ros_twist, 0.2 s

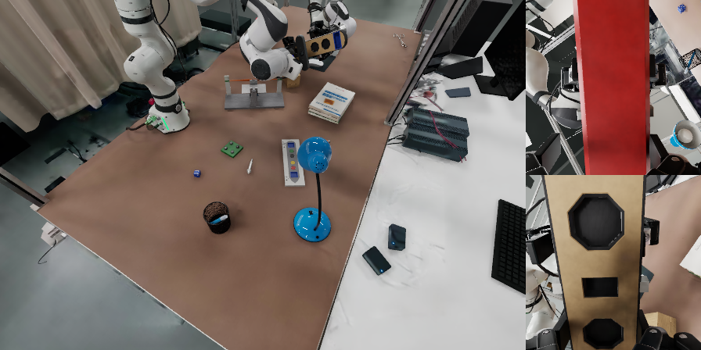R 491 -160 323, 0 96 -26, 46 -23 -85, 65. L 549 -159 367, -22 -97 12, 50 -21 -84, 88. Camera 856 -1152 849, -28 52 -81, 88 47 -1

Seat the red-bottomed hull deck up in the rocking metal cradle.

right_twist: {linear: {x: -0.001, y: 0.002, z: 0.001}, angular: {x: 0.00, y: 0.00, z: 0.00}}
right_gripper: {position: 0.025}
left_twist: {linear: {x: 0.000, y: 0.000, z: 0.000}, angular: {x: 0.00, y: -0.01, z: 0.00}}
left_gripper: {position: 0.088}
